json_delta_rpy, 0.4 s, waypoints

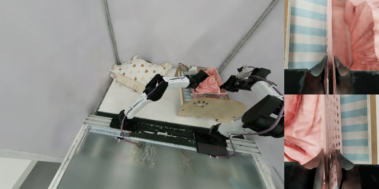R 342 -388 195, 76 16 -63, -3 -96 -29, 18. L 404 -193 150, 86 -22 -47, -2 -92 38, 9. Camera -241 126 734, 61 10 -79, 16 -99 0

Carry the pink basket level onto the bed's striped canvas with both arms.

{"right": {"position": {"x": -0.3, "y": 4.2, "z": -21.5}, "rotation": {"roll": 2.1, "pitch": 0.9, "yaw": 3.1}, "grip": 0.43}, "left": {"position": {"x": -4.2, "y": 7.4, "z": -3.8}, "rotation": {"roll": 1.7, "pitch": 0.7, "yaw": 1.2}, "grip": 0.43}}
